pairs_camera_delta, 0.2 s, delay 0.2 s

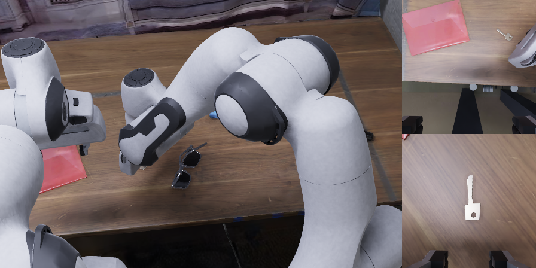R -134 56 1338, 0 63 77, 48 -68 55, 35. L -290 39 1066, 1 65 76, 99 -13 9, 78. Camera 1148, 0 -63 -78

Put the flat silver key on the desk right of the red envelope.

R: position x=-2 y=+1 z=+3 rotation rx=+0.0 ry=-0.1 rz=-0.1 grip=+1
